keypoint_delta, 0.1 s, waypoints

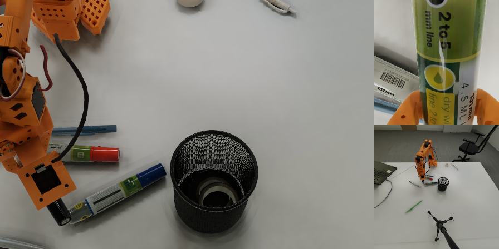R -182 521 221, -1 99 -15, -81 -9 -57, 20. Camera 581, 0 89 46, 100 0 0

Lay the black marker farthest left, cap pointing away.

R566459532508494471525496483
